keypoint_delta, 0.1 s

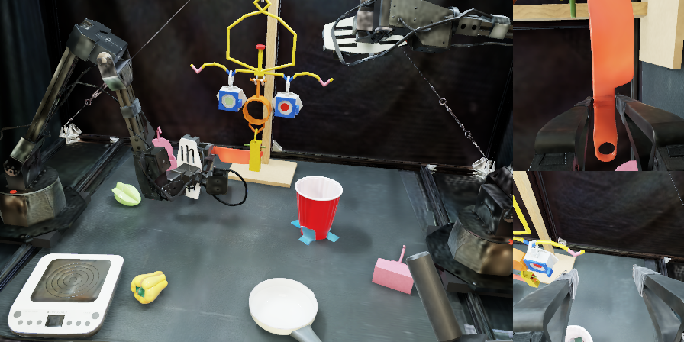R 201 233 935, 2 45 89, 100 -8 2, 53. L -93 525 1068, 48 0 88, 1 100 -1, 21. Camera 618, 2 47 88, 100 -4 0

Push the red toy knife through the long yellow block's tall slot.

R500500500504500500496501500 L500500500500479500500521500
